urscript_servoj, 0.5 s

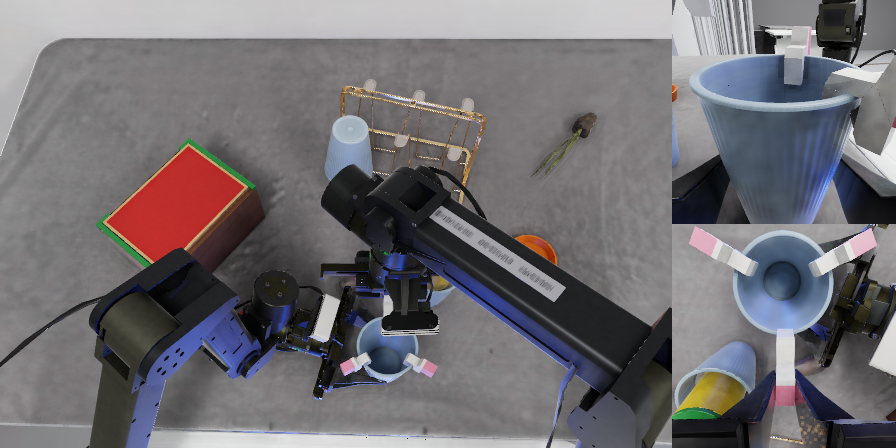R joints 47 106 100 -81 1 -133, 250 -51 159, -1 1 -100, 0 100 1, 12. L joints -39 123 34 69 64 19, 186 -51 47, -25 -96 -14, -97 25 1, 69. Camera 1 -6 864, 44 3 -90, 2 -100 -3
servoj([0.8223, 1.8531, 1.7439, -1.4213, 0.0170, -2.3221]) # right
rq_move(224) # right
servoj([-0.6847, 2.1507, 0.6005, 1.2061, 1.1174, 0.3391]) # left
rq_move(68) # left

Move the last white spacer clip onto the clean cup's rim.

servoj([0.8235, 1.8446, 1.6753, -1.3550, 0.0247, -2.3202]) # right
rq_move(255) # right
rq_move(180) # left
